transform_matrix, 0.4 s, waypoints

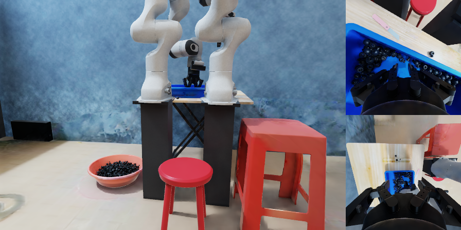R 324 -155 844, -3 0 -100, -100 -1 3, 85. L 275 0 557, -17 4 -98, -42 90 11, 31. Camera -1143 -119 712, 96 17 -21, 17 -99 0
right matrix: 0.011 -0.999 -0.033 0.324 -1.000 -0.011 0.000 -0.155 0.000 0.033 -0.999 0.844; gripper: 0.085
left matrix: -0.892 -0.418 -0.172 0.275 -0.431 0.901 0.045 0.000 0.136 0.114 -0.984 0.557; gripper: 0.031

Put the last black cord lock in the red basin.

left matrix: -0.891 -0.418 -0.175 0.265 -0.431 0.901 0.041 -0.008 0.140 0.112 -0.984 0.554
